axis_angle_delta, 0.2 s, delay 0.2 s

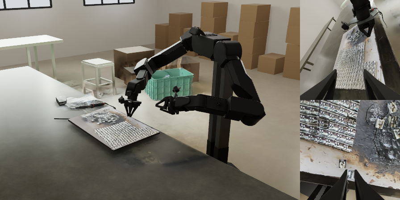R 493 -30 60, 23 15 -96, 50 -87 -2, 12. L 393 198 181, 65 -70 -28, -67 -37 -64, 46. Camera 991 1683 803, -32 -88 -34, -94 34 0

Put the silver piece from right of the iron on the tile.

right position: 0.3 0.1 -0.1; rotation: -0.93 -0.21 -0.30 0.9; gripper: 0.9
left gripper: 4.6
